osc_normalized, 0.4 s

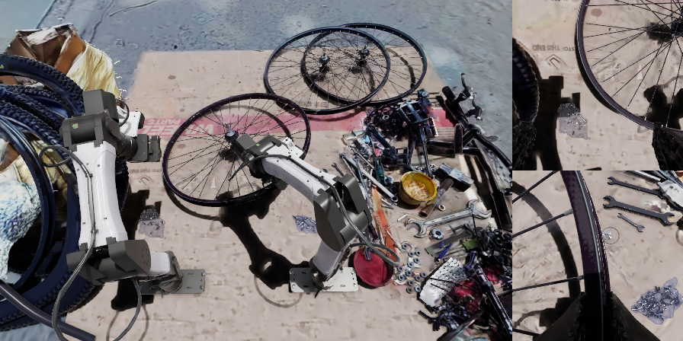R 291 -131 160, 38 -47 -80, -74 -67 5, 18. L 271 278 306, 44 -1 -90, 3 -100 3, 94. Camera -182 -39 919, 54 1 -84, -1 -100 -2

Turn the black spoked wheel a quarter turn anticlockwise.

[0.046, -0.154, -0.040, 0.008, -0.008, 0.123, 1.00, 0.000, 0.000, 0.000, 0.000, 0.000, 0.000, -1.00]
